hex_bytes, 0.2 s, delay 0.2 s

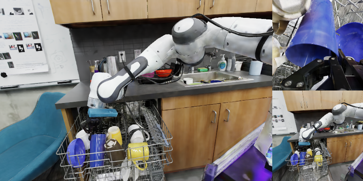R -268 433 570, -25 93 -26, -77 -35 -53, 8. Camera 306, -2 32 95, 100 7 0

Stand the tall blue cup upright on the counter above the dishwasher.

80586F6A0800800800FFF
